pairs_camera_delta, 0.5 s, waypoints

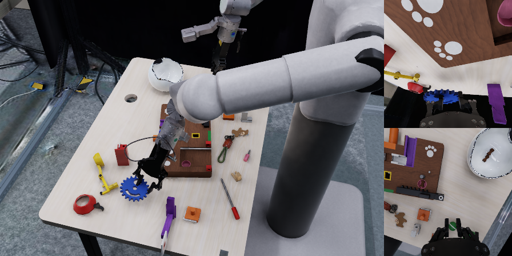R 80 -201 1357, -21 68 70, -19 -73 66, 16. L -134 163 1124, -42 85 30, 84 49 -21, 33. Camera 984, 0 -69 -72

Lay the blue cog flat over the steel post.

R: position x=-2 y=-3 z=+0 rotation rx=+0.3 ry=-0.1 rz=+0.1 grip=-1 | L: position x=+16 y=-32 z=+13 rotation rx=-0.3 ry=+6.3 rz=+19.7 grip=-33
